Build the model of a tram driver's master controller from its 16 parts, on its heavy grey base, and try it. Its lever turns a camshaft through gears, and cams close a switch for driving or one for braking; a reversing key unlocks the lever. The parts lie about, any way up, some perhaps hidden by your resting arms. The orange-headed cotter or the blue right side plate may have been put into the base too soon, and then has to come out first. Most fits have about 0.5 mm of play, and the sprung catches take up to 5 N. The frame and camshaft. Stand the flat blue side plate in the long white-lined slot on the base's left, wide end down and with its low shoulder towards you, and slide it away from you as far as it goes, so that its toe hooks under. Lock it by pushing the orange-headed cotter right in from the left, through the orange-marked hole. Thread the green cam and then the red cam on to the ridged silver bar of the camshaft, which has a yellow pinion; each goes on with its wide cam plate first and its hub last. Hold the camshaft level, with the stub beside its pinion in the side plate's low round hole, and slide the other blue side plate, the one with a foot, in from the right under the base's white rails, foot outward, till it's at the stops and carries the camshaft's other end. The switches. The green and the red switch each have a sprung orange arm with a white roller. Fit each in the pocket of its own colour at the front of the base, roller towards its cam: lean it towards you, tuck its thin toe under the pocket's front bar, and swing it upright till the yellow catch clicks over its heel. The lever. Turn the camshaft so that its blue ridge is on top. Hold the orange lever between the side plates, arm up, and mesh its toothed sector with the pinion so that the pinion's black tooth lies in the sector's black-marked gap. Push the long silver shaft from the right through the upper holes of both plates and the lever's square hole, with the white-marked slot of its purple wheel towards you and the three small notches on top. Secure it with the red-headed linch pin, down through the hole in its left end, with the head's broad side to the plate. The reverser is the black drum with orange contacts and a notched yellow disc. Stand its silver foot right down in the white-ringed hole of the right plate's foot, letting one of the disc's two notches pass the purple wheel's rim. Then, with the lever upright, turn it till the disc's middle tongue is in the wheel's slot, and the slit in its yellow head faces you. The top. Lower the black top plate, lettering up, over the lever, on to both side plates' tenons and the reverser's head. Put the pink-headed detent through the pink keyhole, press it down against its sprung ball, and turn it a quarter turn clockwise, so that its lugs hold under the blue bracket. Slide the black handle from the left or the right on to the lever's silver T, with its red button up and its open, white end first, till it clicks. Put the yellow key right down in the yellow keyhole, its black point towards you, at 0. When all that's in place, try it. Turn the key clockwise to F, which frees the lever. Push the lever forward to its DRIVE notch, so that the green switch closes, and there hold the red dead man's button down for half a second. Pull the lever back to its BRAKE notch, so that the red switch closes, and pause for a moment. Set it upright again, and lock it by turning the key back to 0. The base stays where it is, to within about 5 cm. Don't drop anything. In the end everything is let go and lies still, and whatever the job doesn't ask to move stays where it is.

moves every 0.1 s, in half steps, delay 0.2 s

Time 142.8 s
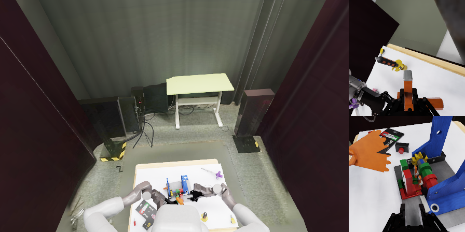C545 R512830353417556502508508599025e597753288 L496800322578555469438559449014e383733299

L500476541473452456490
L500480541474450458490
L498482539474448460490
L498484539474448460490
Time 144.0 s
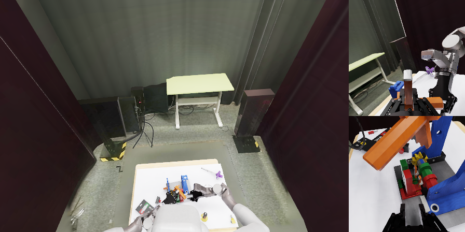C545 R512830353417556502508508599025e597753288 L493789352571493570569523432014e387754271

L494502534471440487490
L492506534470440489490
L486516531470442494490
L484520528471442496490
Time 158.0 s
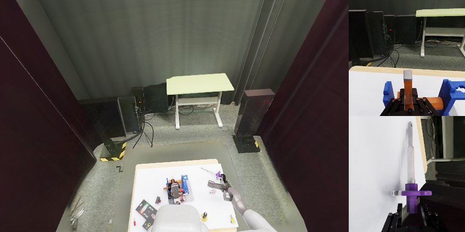C545 R587833394504563578520423561035e606747279 L483804377483526595598500518014e434774265

R497510512
R498508510
R498506506498500499465
R499502502500500500465
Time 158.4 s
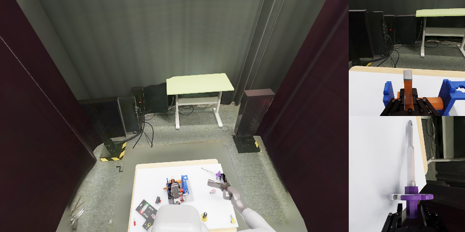C545 R587835396504563578520423561035e604748281 L483804377483526595598500518014e434774265

R499500502500500500477
R500500500500500500481
R498500499500500500481
R498500499500500500481
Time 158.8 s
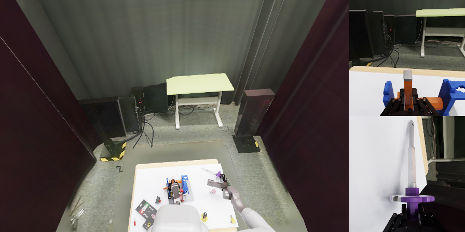C545 R587836397504563577520424561020e604748281 L483804377483526595598500518014e434774265

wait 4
R500484500
R500468500
R503448503
R504440502500498500490
R484434497499482506490
R467434495498468510490
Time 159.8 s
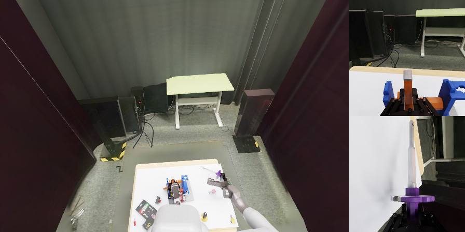C545 R587829397504564577520424562020e607745280 L483804377483526595598500518014e434774265

R450444489497456512490
R435456489496450514490
R427470488496450514490
R424480489498450514490
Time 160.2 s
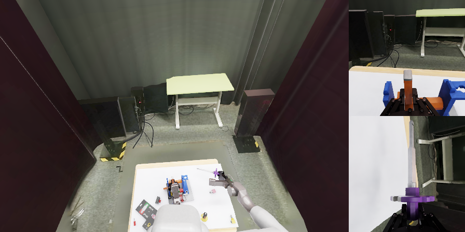C545 R576818394479565573510427568020e613737279 L483804377483526595598500518014e434774265

R422496488496454514490
R419506491496460514490
R433512495498472510490
R451514498499482506490
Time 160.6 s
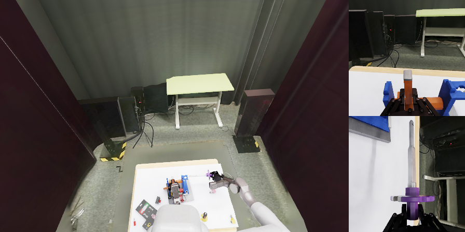C545 R559816391448563558493430571020e612737283 L483804377483526595598500518014e434774265

R476508500501492503490
R493502501
hold
hold
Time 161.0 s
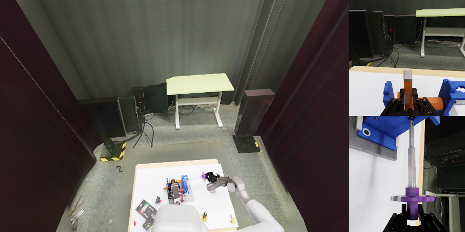C545 R551818390440561551488429570020e608740287 L483804377483526595598500518014e434774265

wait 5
R494500499497498501490
R486500498495496502490
R477498499
R475498498
